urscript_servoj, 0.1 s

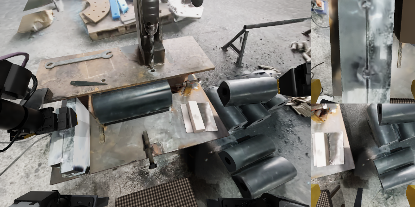R joints -12 76 96 -84 -7 -12, 270 -349 299, 46 2 -89, 2 -100 -1, 94. L joints -1 65 61 -71 -5 -16, 220 322 169, 27 9 -96, 29 -96 0, 94. Camera 56 1 551, 55 2 -84, 2 -100 -1
servoj([-0.2170, 1.3301, 1.6819, -1.4657, -0.1176, -0.2075]) # right
rq_move(0) # right
servoj([-0.0102, 1.1280, 1.0665, -1.2393, -0.0796, -0.2859]) # left
rq_move(0) # left

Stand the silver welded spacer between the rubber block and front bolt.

servoj([-0.0035, 1.1336, 1.0538, -1.2281, -0.0708, -0.2810]) # left
